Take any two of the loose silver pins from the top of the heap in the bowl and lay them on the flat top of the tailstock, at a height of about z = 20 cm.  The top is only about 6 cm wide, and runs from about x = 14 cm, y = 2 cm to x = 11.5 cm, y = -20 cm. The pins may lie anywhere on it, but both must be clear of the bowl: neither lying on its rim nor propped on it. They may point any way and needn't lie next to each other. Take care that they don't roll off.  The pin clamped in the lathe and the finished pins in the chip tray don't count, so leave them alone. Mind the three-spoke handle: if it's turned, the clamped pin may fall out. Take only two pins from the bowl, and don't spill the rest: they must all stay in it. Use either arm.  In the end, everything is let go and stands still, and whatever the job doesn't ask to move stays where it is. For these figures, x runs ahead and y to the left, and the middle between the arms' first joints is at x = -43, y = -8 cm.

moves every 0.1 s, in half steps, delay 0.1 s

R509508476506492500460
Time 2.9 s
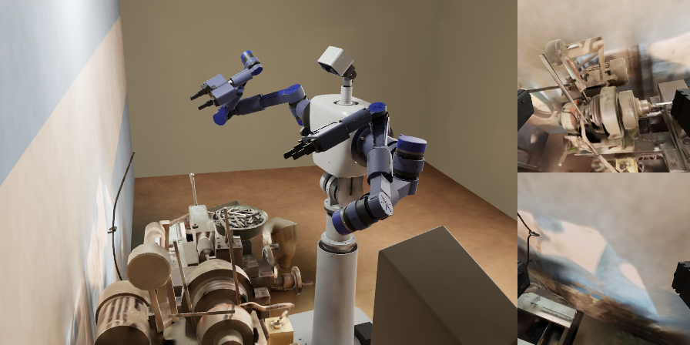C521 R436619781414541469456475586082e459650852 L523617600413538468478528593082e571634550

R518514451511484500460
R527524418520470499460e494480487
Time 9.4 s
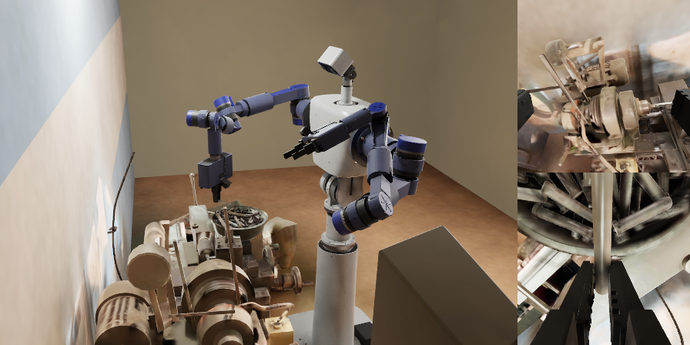C521 R460685685500600500434501425007e471637767 L523617600413538468478528593082e571634550

R432504577500584500494
R439508569500570500494
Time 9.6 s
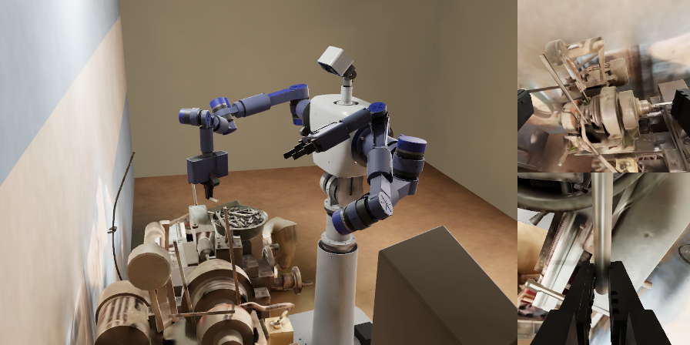C521 R451686695501600500410501456007e466640776 L523617600413538468478528593082e571634550

R444512561500554500494
R462530541500534500494
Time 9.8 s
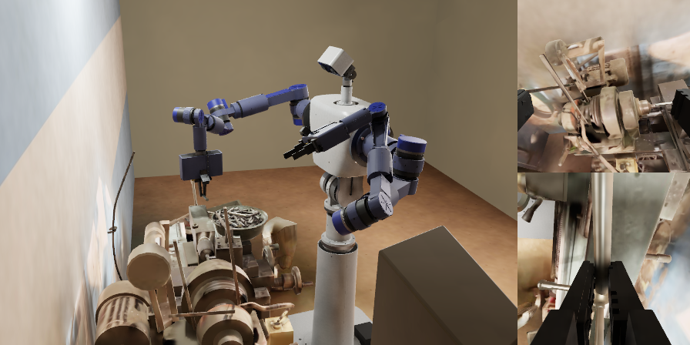C521 R447687700501600500404501471007e464642780 L523617600413538468478528593082e571634550

R479548524500516500494
R491548512500508500494
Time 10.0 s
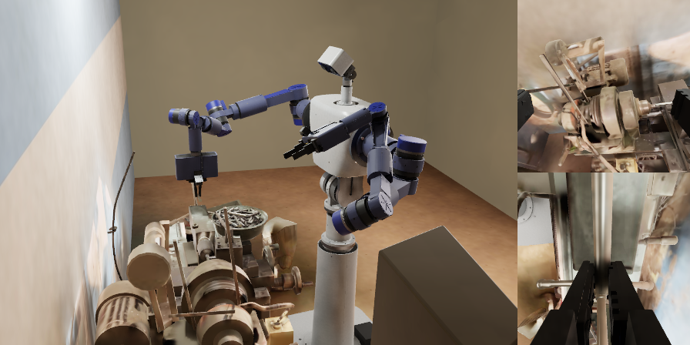C521 R445691702501600500403501477007e463645783 L523617600413538468478528593082e571634550

R499542504
R500530500
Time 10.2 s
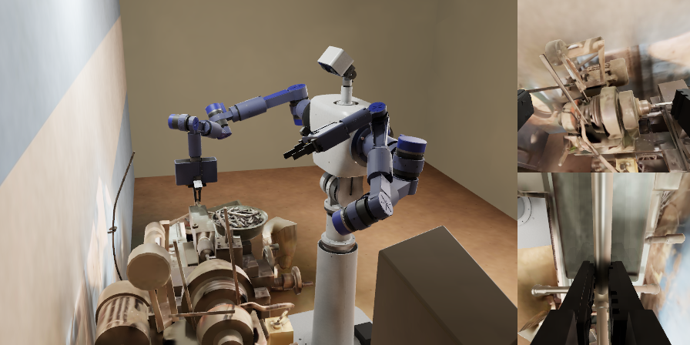C521 R444696703501600500402501478007e462648784 L523617600413538468478528593082e571634550

R500520500
R500510500
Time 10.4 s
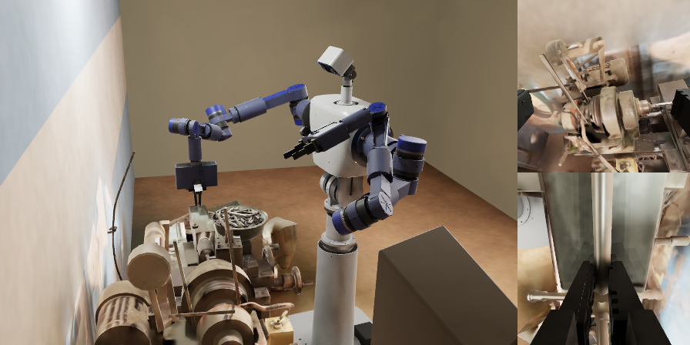C521 R444698703501600500402501478007e463649784 L523617600413538468478528593082e571634550

hold
hold
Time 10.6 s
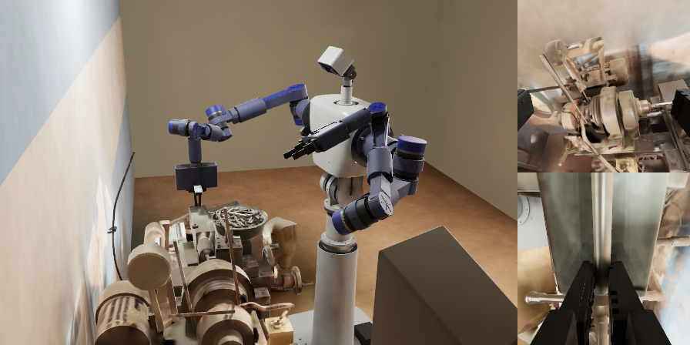C521 R444699703501600500402501478007e463649784 L523617600413538468478528593082e571634550

hold
R500502500
R500504500
R500506500
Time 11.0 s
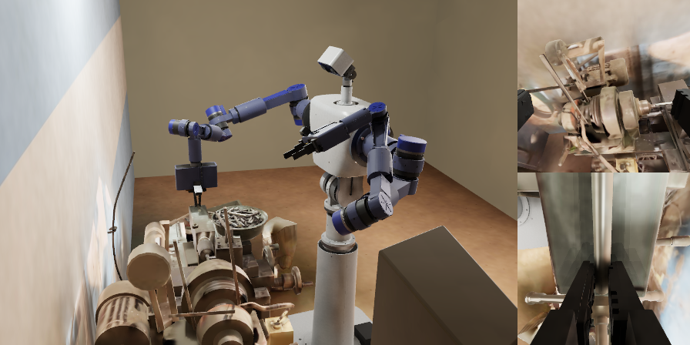C521 R444699703501600500402501478007e463649784 L523617600413538468478528593082e571634550

hold
R500504500
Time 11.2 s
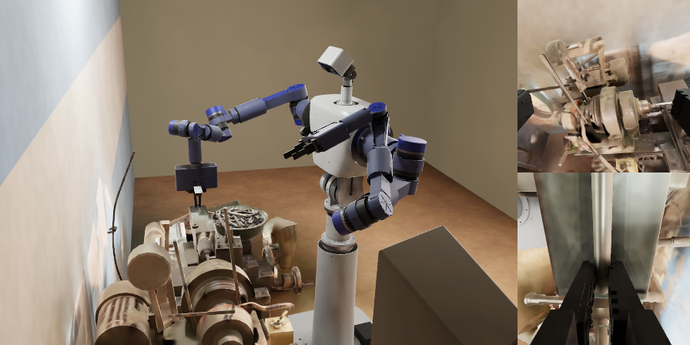C521 R444700703501600500402501478007e463650784 L523617600413538468478528593082e571634550

R500504500
R500506500
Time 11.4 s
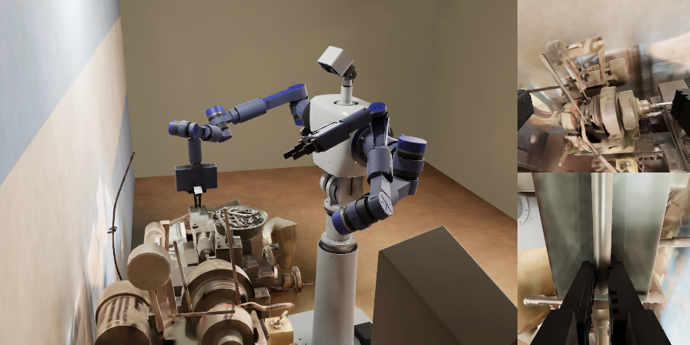C521 R444700703501600500402501478007e463650785 L523617600413538468478528593082e571634550

R500504500
hold
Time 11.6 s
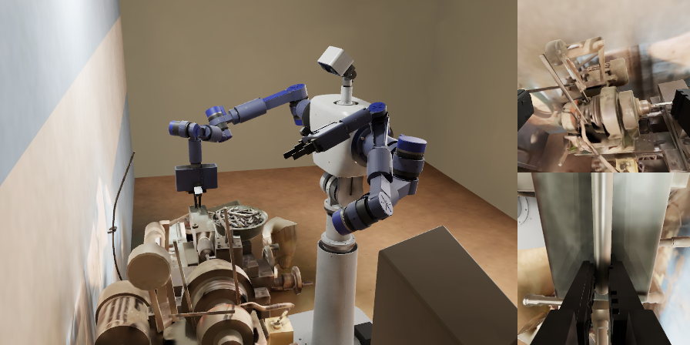C521 R444700703500600500402500478007e463650785 L523617600413538468478528593082e571634550

hold
R500498500
R500496500
R499496502
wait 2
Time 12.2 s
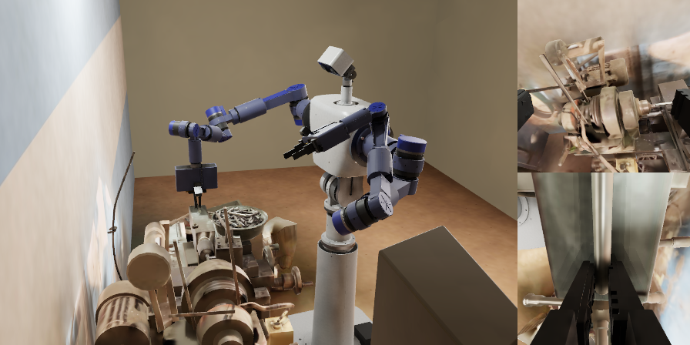C521 R444700703501600500402501478007e463650785 L523617600413538468478528593082e571634550

hold
R502500501500500500516
R501500498500500500516
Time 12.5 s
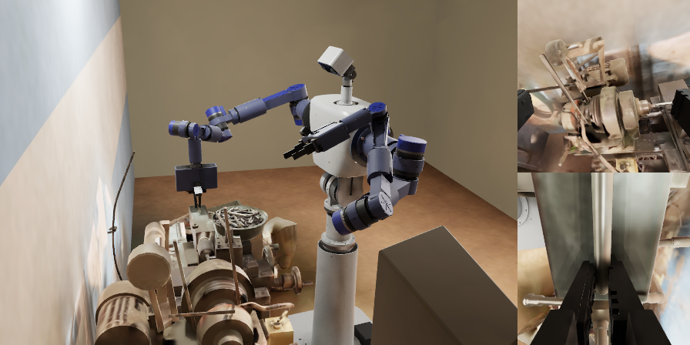C521 R444700703501600500402500478016e463650785 L523617600413538468478528593082e571634550

R500500500500500500511
hold
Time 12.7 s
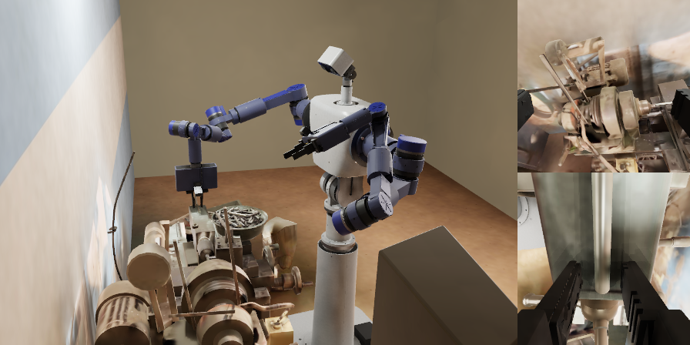C521 R444700703501600500402501478021e463650785 L523617600413538468478528593082e571634550

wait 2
R501472498
R500446500
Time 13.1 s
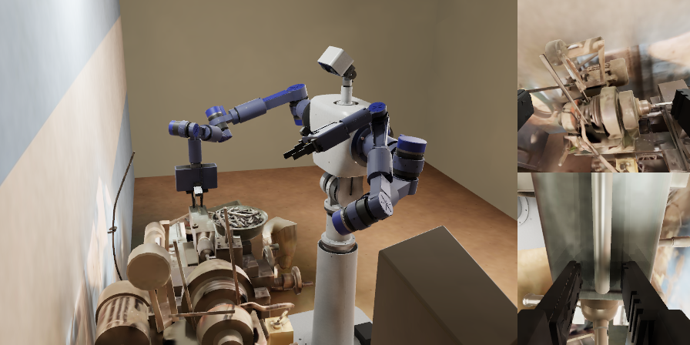C521 R444696704500600501402500478022e462648784 L523617600413538468478528593082e571634550

R507430488500504500500
R514426478500508500500
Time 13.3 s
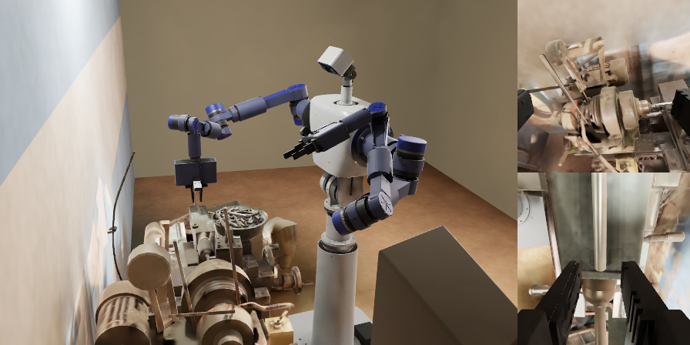C521 R444691703500600501402500480022e463645783 L523617600413538468478528593082e571634550

R535446449500514500500
R553470424500522500500
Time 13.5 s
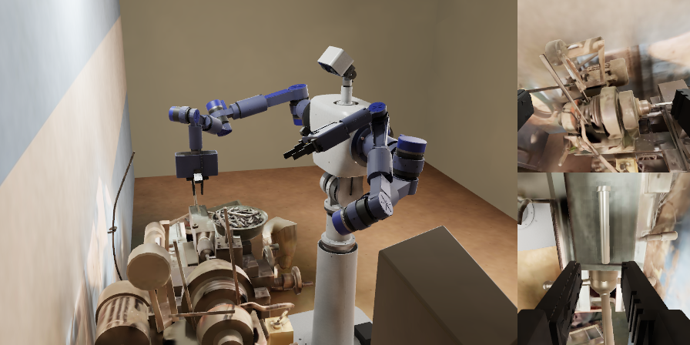C521 R447684698500600501401500485022e465641777 L523617600413538468478528593082e571634550

R566486407500526500500
R571496398500528500500
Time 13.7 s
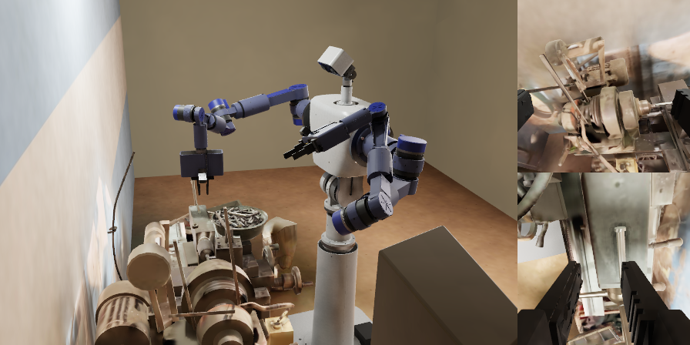C521 R454683688501600501400501496022e470638768 L523617600413538468478528593082e571634550

R564502412500522500500
R556506427500514500500
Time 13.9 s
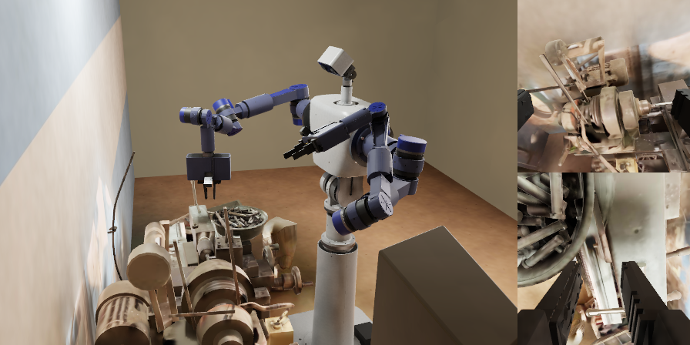C521 R463683676501600501400501506022e478635758 L523617600413538468478528593082e571634550

R537512452500508500500
R521518471
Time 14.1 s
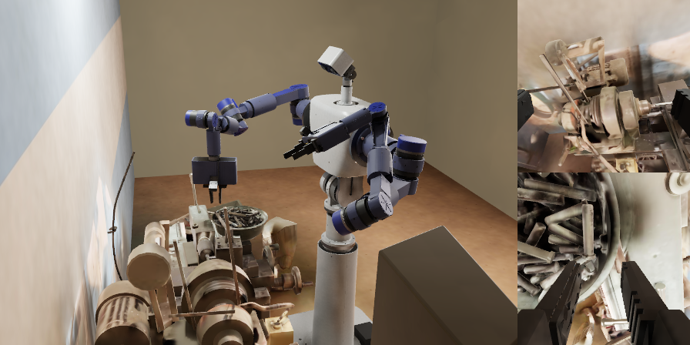C521 R466684672501600500400501508022e481634755 L523617600413538468478528593082e571634550

R509512488
R503502497
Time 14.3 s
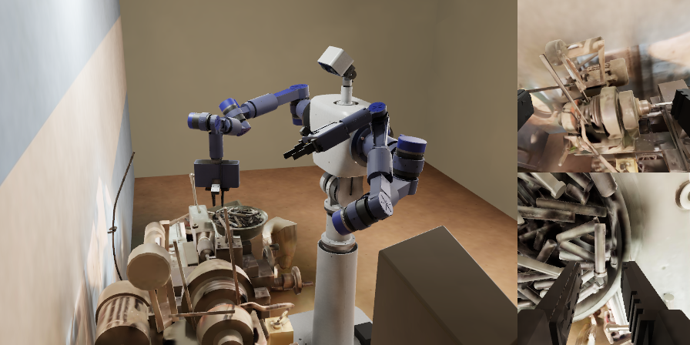C521 R467685671501600500400501509022e482634753 L523617600413538468478528593082e571634550

hold
hold
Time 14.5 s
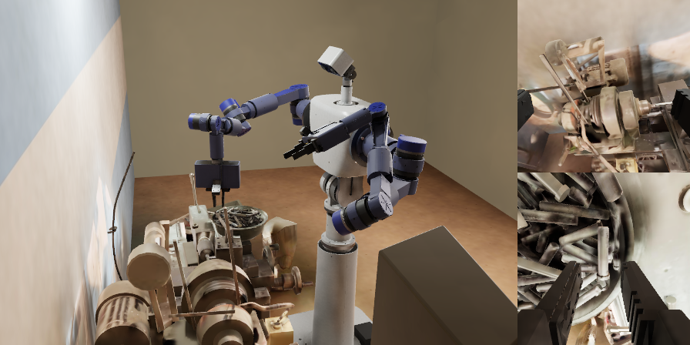C521 R466685671501600500400501509022e482635753 L523617600413538468478528593082e571634550

R499518504
R498534506
R499536504
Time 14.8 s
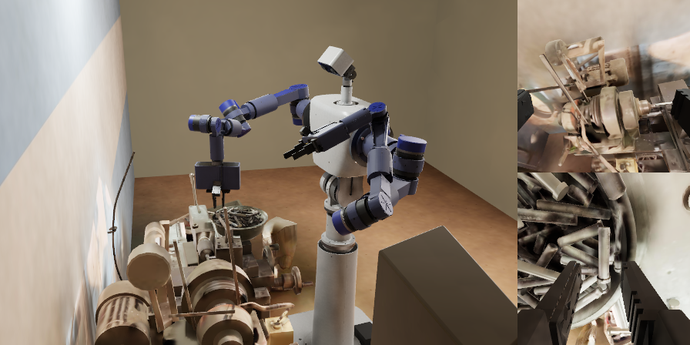C521 R466689671501600501400501509022e482637754 L523617600413538468478528593082e571634550

R499532502
R500522500
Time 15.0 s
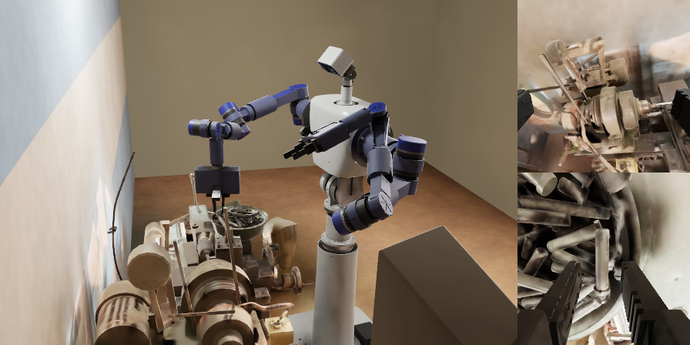C521 R466692671501600501400501509022e481639754 L523617600413538468478528593082e571634550

R500514500
R500506500
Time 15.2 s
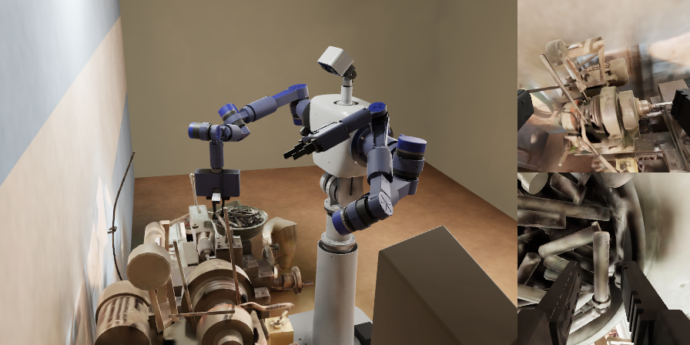C521 R466694671501600501400501509022e481640754 L523617600413538468478528593082e571634550

hold
hold
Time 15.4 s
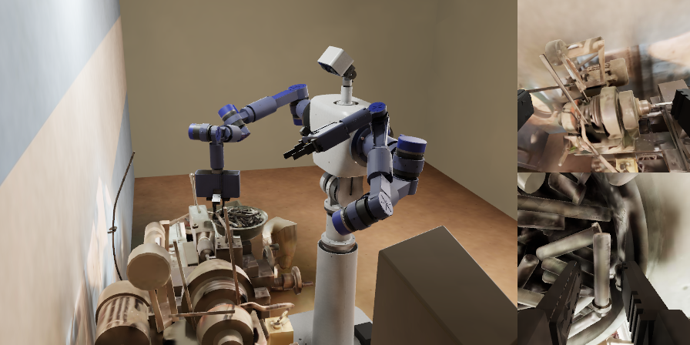C521 R466694671501600501400501509022e481640754 L523617600413538468478528593082e571634550

hold
R500500500500502500478
R500500500500502500478
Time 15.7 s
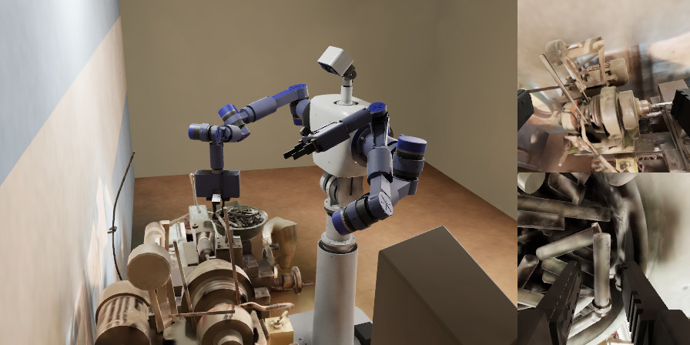C521 R466694672501600501400501509009e481640754 L523617600413538468478528593082e571634550

R500500500500500500491
R500500500500500500494
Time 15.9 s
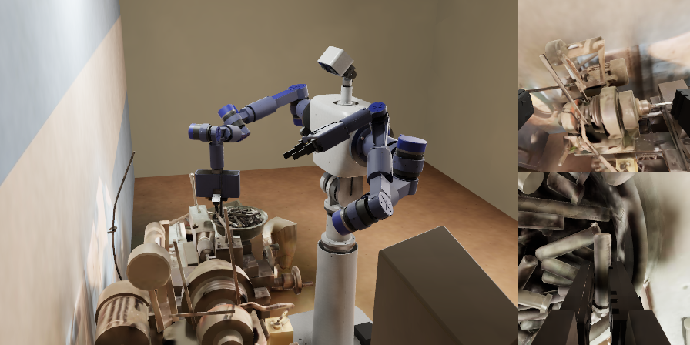C521 R466694672501600501400501510007e481640754 L523617600413538468478528593082e571634550

R500500500500500500494
R498500499500500500494
R497482501
R497464503
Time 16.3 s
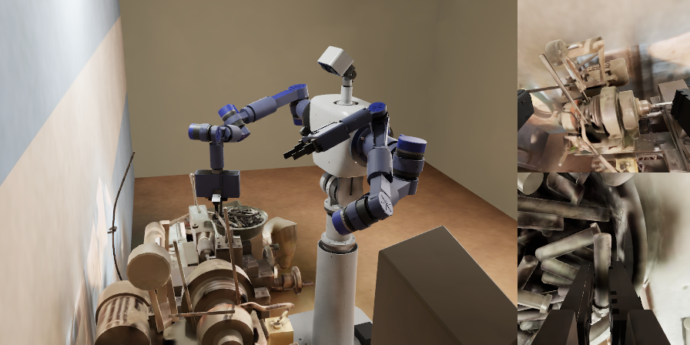C521 R466693672501600501401501510007e481639754 L523617600413538468478528593082e571634550

R478466513500490500494
R460476524500482500494
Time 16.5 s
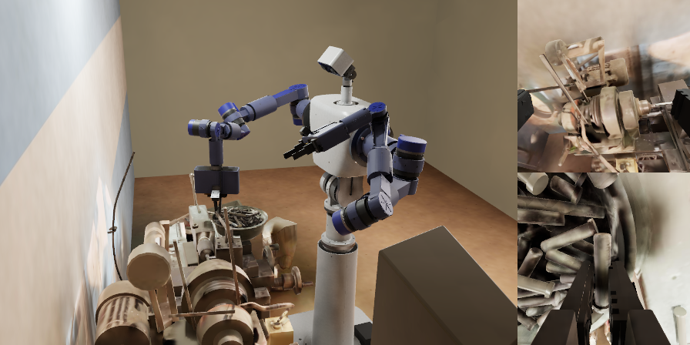C521 R465689672501600500400501506007e480637755 L523617600413538468478528593082e571634550

R441492534498474499494
R430504541498466499494
